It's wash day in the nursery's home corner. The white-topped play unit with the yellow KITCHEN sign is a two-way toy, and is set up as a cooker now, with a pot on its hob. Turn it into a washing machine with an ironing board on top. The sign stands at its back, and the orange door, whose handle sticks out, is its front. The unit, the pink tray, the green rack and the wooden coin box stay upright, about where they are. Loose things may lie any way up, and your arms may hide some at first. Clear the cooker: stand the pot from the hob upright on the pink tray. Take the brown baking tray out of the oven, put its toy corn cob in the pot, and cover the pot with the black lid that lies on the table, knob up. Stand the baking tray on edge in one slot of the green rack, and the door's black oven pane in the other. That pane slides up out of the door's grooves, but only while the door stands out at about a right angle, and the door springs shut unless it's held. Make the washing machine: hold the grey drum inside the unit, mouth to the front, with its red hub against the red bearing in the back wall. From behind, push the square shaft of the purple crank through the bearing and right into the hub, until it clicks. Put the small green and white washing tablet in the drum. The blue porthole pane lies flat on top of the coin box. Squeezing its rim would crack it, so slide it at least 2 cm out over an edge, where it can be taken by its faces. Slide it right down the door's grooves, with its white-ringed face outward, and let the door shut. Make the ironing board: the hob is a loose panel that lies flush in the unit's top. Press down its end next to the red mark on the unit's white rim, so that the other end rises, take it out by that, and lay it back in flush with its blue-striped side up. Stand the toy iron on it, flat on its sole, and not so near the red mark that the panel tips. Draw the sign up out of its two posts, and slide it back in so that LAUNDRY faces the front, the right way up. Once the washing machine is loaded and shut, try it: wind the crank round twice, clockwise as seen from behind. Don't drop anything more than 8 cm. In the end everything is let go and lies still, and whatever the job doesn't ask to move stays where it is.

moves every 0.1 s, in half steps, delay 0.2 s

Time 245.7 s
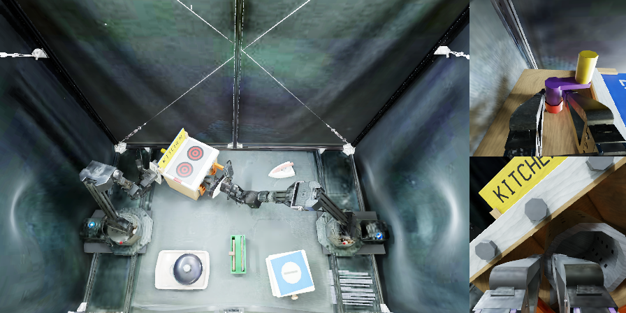C564 R459779359410503543464438430007 L431787386557519580511402515021

R498500500 L515500489500506500490
R494500504 L515500489500506500490
R488500507 L516500491500506502490
R486500507 L515500489500506500490
R488500505 L515500489500508500490
R496502502 L517500489500508500490
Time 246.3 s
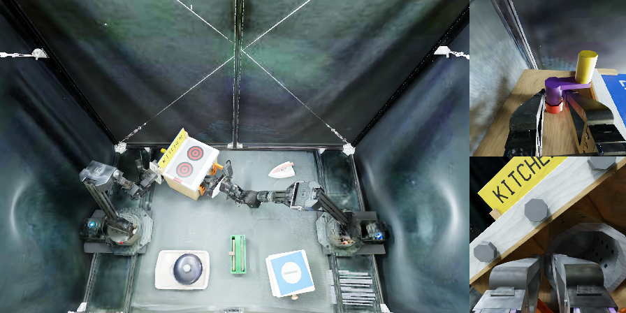C564 R458779359410503543465438430007 L431787386556519580511402516021

R502502502 L517500487500508502490
R506502502 L517500487500508500490
R506504498 L517498489502508500490
R506504498 L517498489502508500490
R506504500 L517500489500508502490
R504504502 L517500489500508502490
R504504502 L517500489500508502490
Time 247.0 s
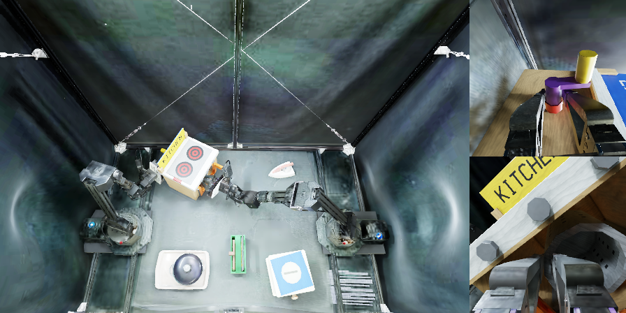C564 R458779359410503543465438430007 L431787386556519580511402516021

R500504502 L517500489502508500490
R500500500 L517500489500508500490
L517500489500508500490
L517500489500508500490
L515500489500508502490
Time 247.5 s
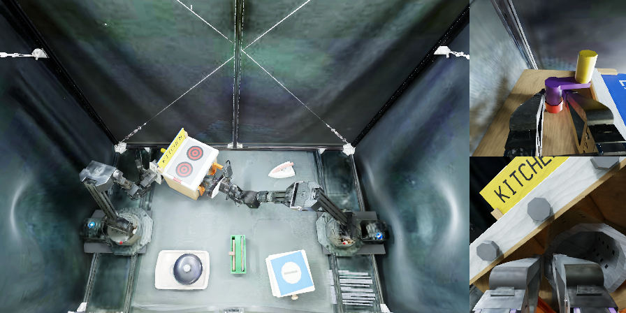C564 R458779359410503543465438430007 L431787386556519580511402516021

L515500489500508500490
L515500489500508500490
L516500491500508500490
L516500491500508500490
L516500491500508500490
L516500491500508500490
L516500491500508500490
L514500491500508500490
L515500489500508500490
R500500500500500502514 L513500489500506500514
